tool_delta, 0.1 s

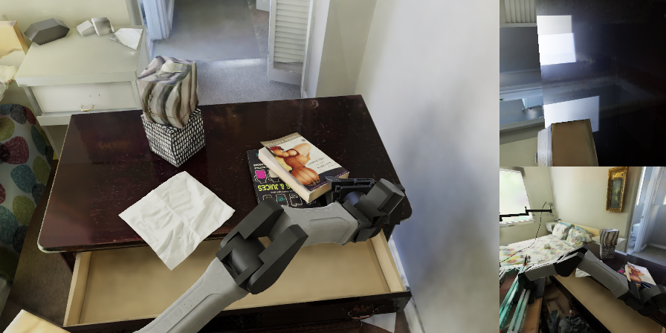R 190 805 672, -5 38 92, 2 92 -38, 32. Camera 860, 0 74 67, 100 0 0

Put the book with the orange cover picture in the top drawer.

R497438459511504482468
